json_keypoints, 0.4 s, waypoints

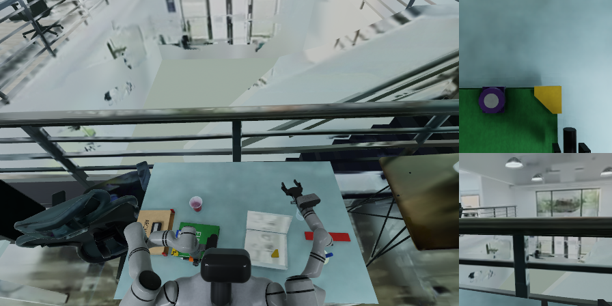R 521 -323 222, 94 25 -23, 26 -97 -2, 64. L 188 141 75, 0 1 -100, -100 10 0, 27. Camera -72 -48 1233, 62 4 -78, 2 -100 -3
{"right": {"points": [408.3, -353.4, 249.6, 510.2, -282.2, 222.8, 531.8, -363.6, 220.9]}, "left": {"points": [187.9, 139.8, 194.9, 164.6, 143.1, 74.9, 211.5, 138.4, 74.9]}}

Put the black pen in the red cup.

{"right": {"points": [407.7, -352.6, 249.6, 509.7, -281.5, 222.8, 531.2, -362.9, 220.9]}, "left": {"points": [186.4, 137.4, 174.3, 176.7, 139.2, 54.3, 196.6, 137.3, 54.3]}}
